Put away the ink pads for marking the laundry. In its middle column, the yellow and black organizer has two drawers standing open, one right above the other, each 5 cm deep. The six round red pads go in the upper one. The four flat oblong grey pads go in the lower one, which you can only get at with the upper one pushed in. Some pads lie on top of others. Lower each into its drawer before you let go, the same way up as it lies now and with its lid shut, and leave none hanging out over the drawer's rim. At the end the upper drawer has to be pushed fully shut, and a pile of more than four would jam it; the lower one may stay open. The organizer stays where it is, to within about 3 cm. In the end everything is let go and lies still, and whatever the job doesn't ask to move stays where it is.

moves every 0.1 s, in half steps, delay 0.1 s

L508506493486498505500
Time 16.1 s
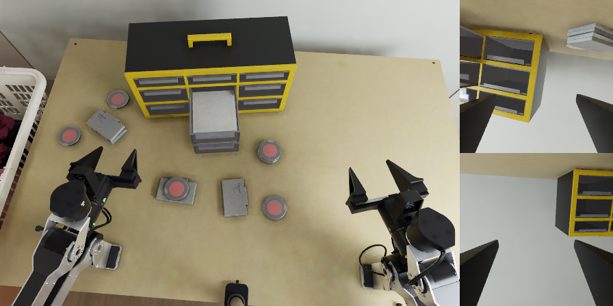C567 R583665315479519596402502478088 L436672326516526595402515513088

R498506500 L517506487472498508500
R498506500 L533508482463502510500
L533508482461502511500
L535512482459502511500
L531512484461500511500
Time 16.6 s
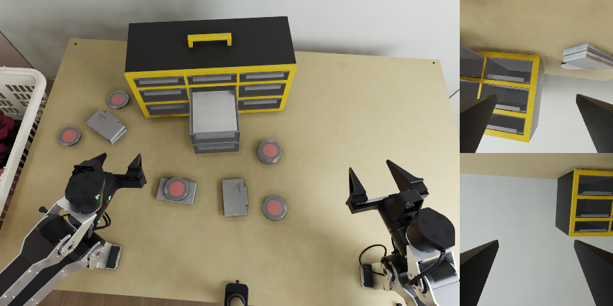C567 R583665315479519596402502478088 L439674323510549587401512505088

L531512484461500513500
L527512484459498511500
L527510484459498511500
L529510484460498509500
L522506493474500506500
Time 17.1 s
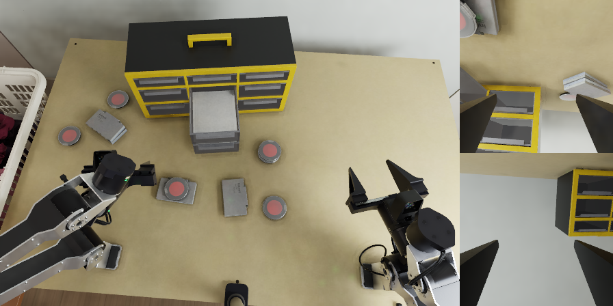C567 R583665315479519596402502478088 L445677318503575566400506499088

L520506493478498505500
L517506491476496504500
L519506491474498504500
L514502495484498501500
L512504495486496501500
